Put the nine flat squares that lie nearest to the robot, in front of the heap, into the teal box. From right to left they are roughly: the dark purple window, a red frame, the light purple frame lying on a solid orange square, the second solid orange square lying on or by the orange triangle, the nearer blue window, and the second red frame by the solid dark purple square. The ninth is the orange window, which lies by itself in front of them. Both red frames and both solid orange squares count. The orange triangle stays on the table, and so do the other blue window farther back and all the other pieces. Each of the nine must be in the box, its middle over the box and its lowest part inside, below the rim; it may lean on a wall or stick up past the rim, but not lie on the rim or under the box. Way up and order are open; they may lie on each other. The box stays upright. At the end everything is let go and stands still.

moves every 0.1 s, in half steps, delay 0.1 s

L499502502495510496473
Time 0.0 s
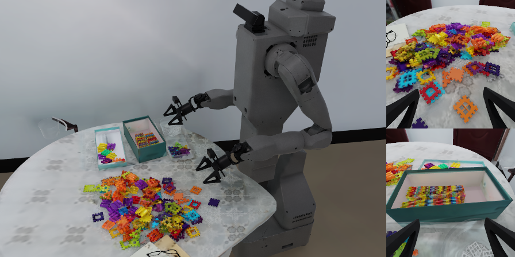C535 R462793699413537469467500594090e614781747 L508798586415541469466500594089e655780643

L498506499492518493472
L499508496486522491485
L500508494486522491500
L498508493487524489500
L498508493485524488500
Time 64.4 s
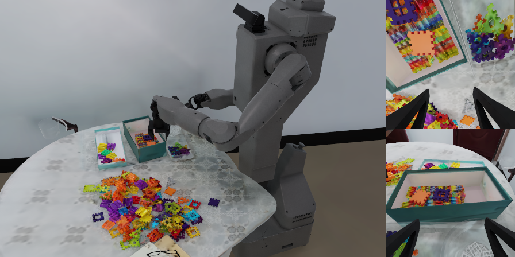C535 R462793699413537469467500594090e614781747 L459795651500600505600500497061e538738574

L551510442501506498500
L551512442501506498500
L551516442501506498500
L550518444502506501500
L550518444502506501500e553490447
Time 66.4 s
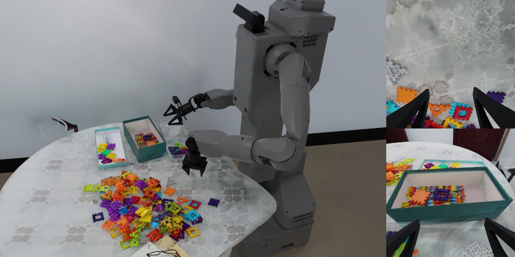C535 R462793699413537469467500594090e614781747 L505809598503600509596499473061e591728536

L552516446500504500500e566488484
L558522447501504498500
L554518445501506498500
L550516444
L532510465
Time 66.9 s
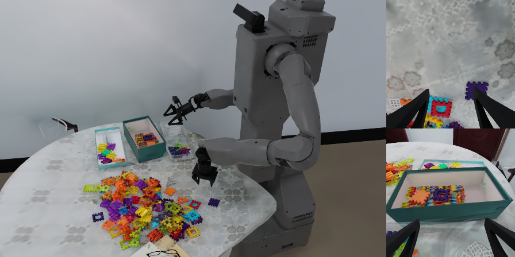C535 R462793699413537469467500594090e614781747 L516813587503599510595500469061e604724532

L529512472501502498500
L528514476502506501500
L529514472
L525510473
L517512483
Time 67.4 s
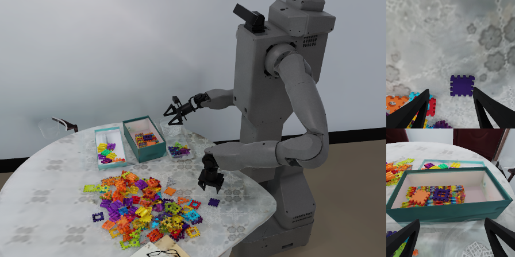C535 R462793699413537469467500594090e614781747 L522816580504599510594500467061e611721531

L510516489
L512516490
L515516488
L507508492
L503510492
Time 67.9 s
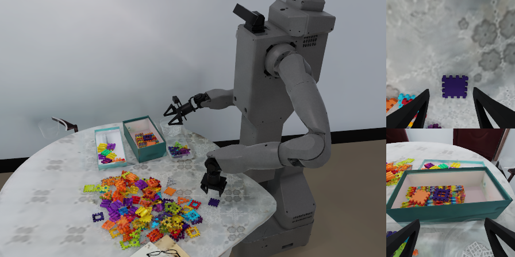C535 R462793699413537469467500594090e614781747 L525819578504599510594500467061e613721531

L501514496
L503516499
L504516501
L501508503
L502504501
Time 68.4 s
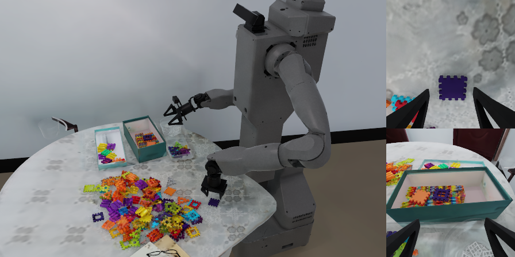C535 R462793699413537469467500594090e614781747 L525821577504599510595500467061e613721531

hold
hold
L501510492499502497500
L498518482499504497500
L498520487
L499518496
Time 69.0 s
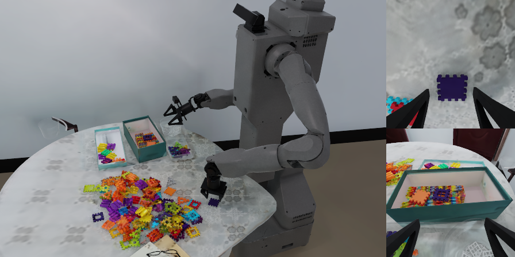C535 R462793699413537469467500594090e614781747 L525824574505599509594499466061e612722531

L501520503
L501522503
L501518503
L502512501
L500506500500500500475
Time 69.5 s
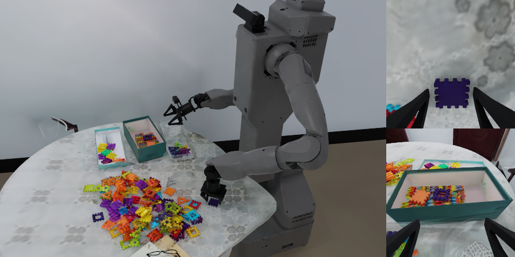C535 R462793699413537469467500594090e614781747 L525827574505599509594498466061e611724532

L499506502499500502475
L506506500499500497487
L507506498501500498490
L507506498501500498490
L507504498499500497490
L507498498
L507492498
L506482500
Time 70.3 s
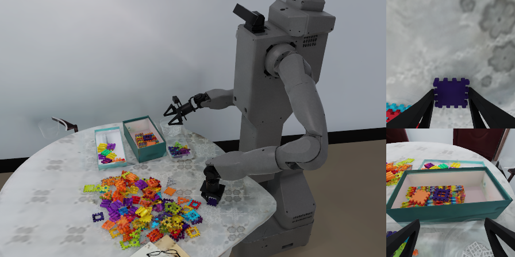C535 R462793699413537469467500594090e614781747 L524827575504599510594499465047e611723532

L501472503
L496462501
L491458501
L489470500
L489482500
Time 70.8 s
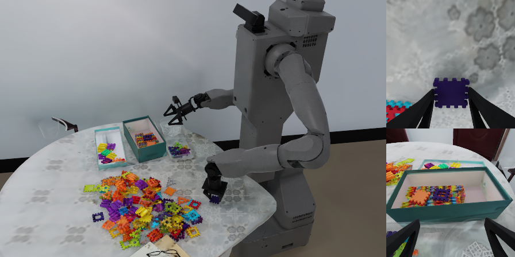C535 R462793699413537469467500594090e614781747 L526822574506599509594497465047e612722531

L493490502
L495492502
L495492502
L492492504
L495494502
L496496501
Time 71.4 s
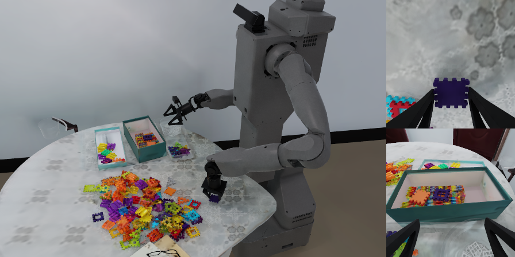C535 R462793699413537469467500594090e614781747 L526822575506599509594497465047e613721531

L497496501
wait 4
L493490506
L486478514
L471472532501498503490
L458472546501496503490
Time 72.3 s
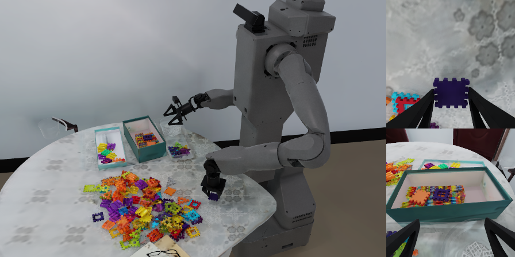C535 R462793699413537469467500594090e614781747 L523818576505599509594498467047e610722531

L453476559502496501490
L451480563502496501490
L450482561501494503490
L452484557502492501490
L452484557500492500490
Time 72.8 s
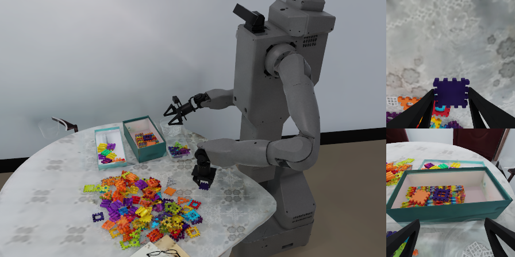C535 R462793699413537469467500594090e614781747 L513813588504599509596498473047e601726533

L452484557500492500490e451536524
L450484556501492503490e452536527
L453490557501492503490
L460494558501492498490
L456490556501492498490
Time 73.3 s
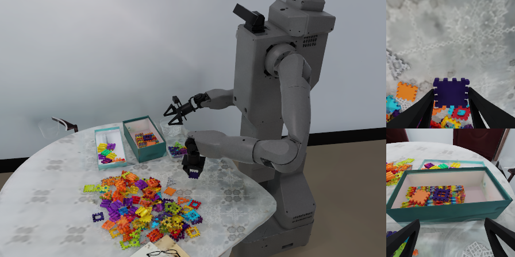C535 R462793699413537469467500594090e614781747 L500808603503599510598499482047e588733539

L448484555499492502490
L450484556499492502490
L450484556500490500490
L450484554499490502490
L450484556499492502490
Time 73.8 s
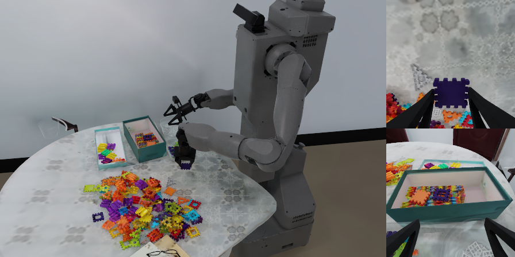C535 R462793699413537469467500594090e614781747 L489805616502599510600499491047e574738546

L450484556500492500490
L448484555499490502490
L448482555499490502490
L452482555499492502490
L450482554499492502490
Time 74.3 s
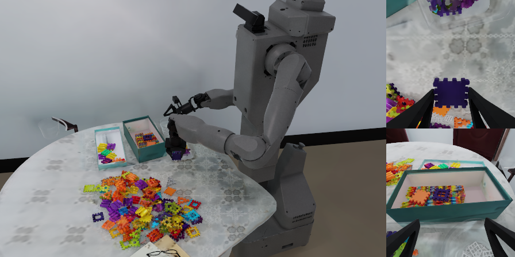C535 R462793699413537469467500594090e614781747 L477801629501599510600499501047e561740555

L450484554500492500490
L450484556502492501490
L450486556501492503490
L452488557499492502490
L452492557497492501490
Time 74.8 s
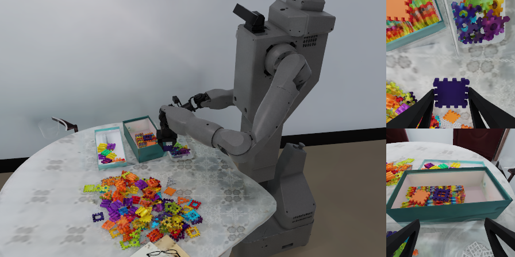C535 R462793699413537469467500594090e614781747 L467797640500599511600499508047e550741565

L451492559500494500490
L450494561500494500490
L451500559500494500490
L451500559
L453500559
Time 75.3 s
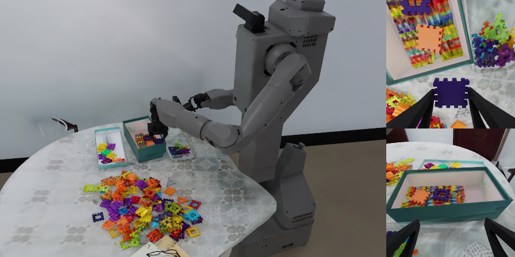C535 R462793699413537469467500594090e614781747 L454796655499599511599499515047e537742580

L452508557
L452516555
L469536538
L485546522
L498548512e509532533
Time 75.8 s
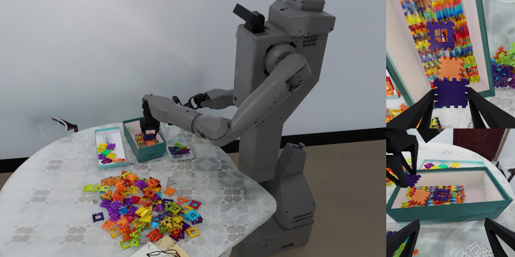C535 R462793699413537469467500594090e614781747 L444798666498599511599500515047e530742592

L499536502e511526523
L505530504
L502524505
L501522504
L501522503
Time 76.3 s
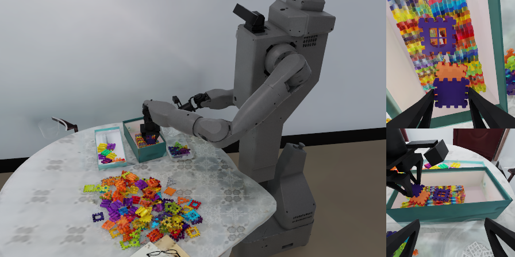C535 R462793699413537469467500594090e614781747 L444807666498599510599500515047e532747596

L503522503
L501520503
L501518503e509520516
L501518503e511522517
L505518504500500500516
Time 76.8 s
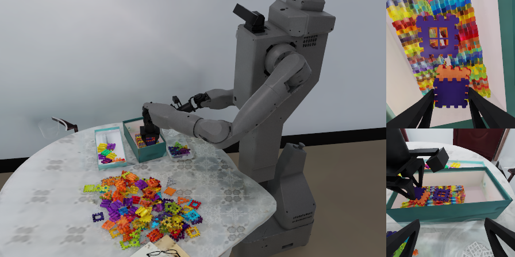C535 R462793699413537469467500594090e614781747 L443810665497599510599501515047e533749598

L507512505501500498516
L503506503500500500511
L501504503
hold
hold
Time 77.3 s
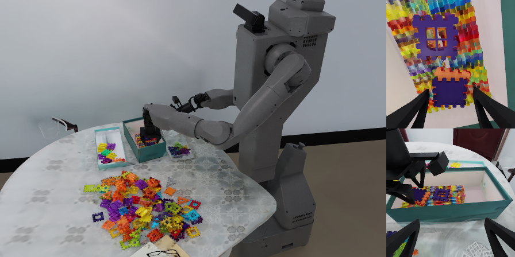C535 R462793699413537469467500594090e614781747 L444811666498599511599500515061e534750598

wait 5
L500488500
L501476498503500499500
L499454496506500500500
L498434495508500503500
L500430477509498503500
L507438464508498503500
L518466445510490502500
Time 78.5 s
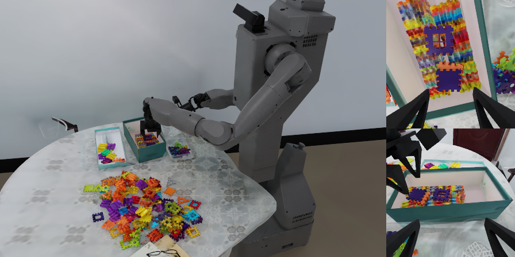C535 R462793699413537469467500594090e614781747 L445797665496598517599501515061e536750592

L523488432512484502500
L533508427514480503500
L535514428514478503500e579546454
L538516431512478502500e581548464
L537516435511478504500
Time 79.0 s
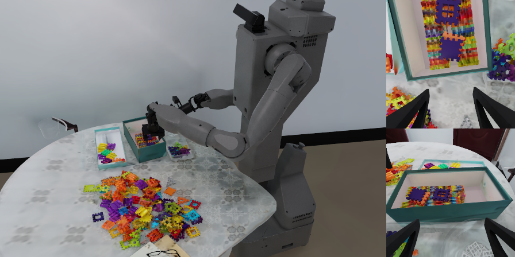C535 R462793699413537469467500594090e614781747 L449794649489596526595503530061e548754581

L535514438511478506500
L537518439511478504500
L536524437510476502500
L536530437510476502500e579544499
L535530440509476503500e579546510
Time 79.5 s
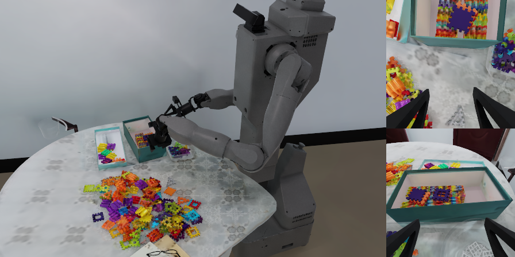C535 R462793699413537469467500594090e614781747 L455797634477592531587505549061e566763575

L536536443508474503500
L539538446508476501500
L539538446507476498500
L535534445507476498500e564534523
L531530445506476500500e559534530
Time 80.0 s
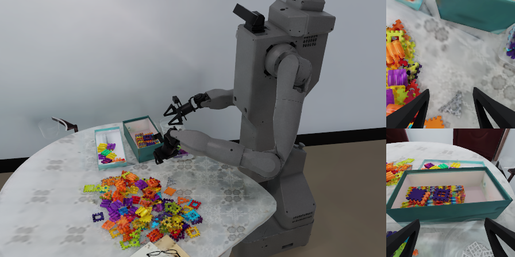C535 R462793699413537469467500594090e614781747 L462803619467589531573504568061e583772578

L529532449504478499500
L534536459505480498500
L532534459505480498500
L530532458506480496500
L527532461504484495500
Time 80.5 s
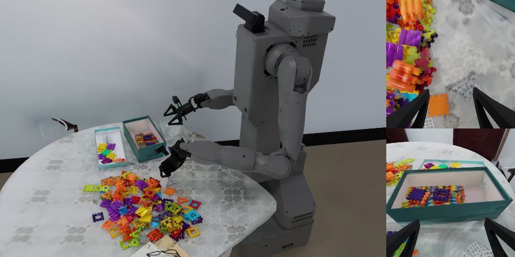C535 R462793699413537469467500594090e614781747 L469810601461588525557502582061e596780587

L518528468503488497500
L515524478503492497500
L510514484503494497500e506510525
L507514486e502512530
L503516497
